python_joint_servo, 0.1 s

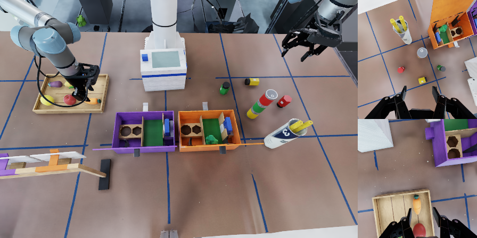R joints 37 -88 116 -79 113 -21, 376 -372 104, 2 0 -100, 99 -11 2, 61. L joints -65 -83 -137 -74 -131 -14, 367 514 316, 1 0 -100, -36 -93 0, 75. Camera 850 -8 793, -43 7 -90, 7 100 5
right.servo_j([0.652, -1.536, 2.032, -1.372, 1.978, -0.369])
right.gripper.move(0.061)
left.servo_j([-1.140, -1.455, -2.389, -1.293, -2.278, -0.240])
left.gripper.move(0.075)

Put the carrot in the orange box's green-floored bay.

right.servo_j([0.657, -1.599, 2.054, -1.348, 2.003, -0.376])
